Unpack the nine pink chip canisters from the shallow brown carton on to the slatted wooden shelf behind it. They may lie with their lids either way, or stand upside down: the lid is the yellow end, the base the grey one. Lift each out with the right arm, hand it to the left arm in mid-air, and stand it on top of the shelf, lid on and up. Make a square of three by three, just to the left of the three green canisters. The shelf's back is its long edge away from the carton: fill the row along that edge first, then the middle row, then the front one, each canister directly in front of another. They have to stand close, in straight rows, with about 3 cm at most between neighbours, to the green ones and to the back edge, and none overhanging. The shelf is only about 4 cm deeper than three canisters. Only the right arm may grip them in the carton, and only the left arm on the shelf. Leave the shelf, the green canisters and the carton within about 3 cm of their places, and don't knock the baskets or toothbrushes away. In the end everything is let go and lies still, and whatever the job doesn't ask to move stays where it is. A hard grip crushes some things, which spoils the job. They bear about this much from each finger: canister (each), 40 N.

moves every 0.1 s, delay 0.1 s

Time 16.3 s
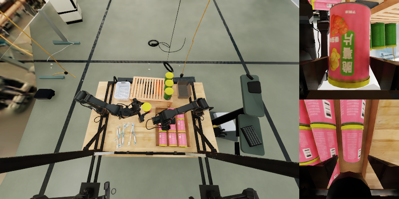C566 R529731296501600499400501502079 L496687318588527538463493592069

hold
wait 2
L503500504
L512497516499499500490
L522496532498497501490
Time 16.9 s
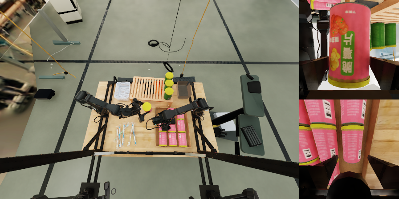C566 R529731296501600499400501502079 L497687319588527538462494592069

L530495549498496502490
L534495564498496503490
L532495577498495503490
L526496586497495502490
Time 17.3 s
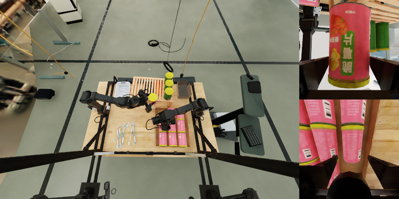C566 R529731296501600499400501502079 L510685341585531542457496590069

L518497590497495501490
L510497588497496501490
L502498577498497500490
L497499560498498500490
